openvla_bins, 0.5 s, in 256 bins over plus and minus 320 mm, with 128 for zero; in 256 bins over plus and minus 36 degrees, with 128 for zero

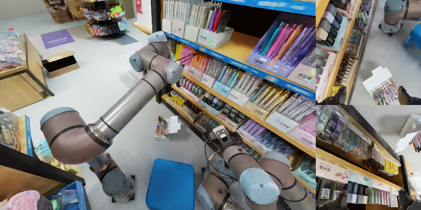R 286 120 605, 6 -33 94, -100 3 7, 88. L 97 -78 718, 33 69 64, -62 68 -40, 86. Camera 966, -3 -65 -76

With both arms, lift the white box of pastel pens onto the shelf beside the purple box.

128 128 128 128 128 128 255 120 150 170 135 167 198 252
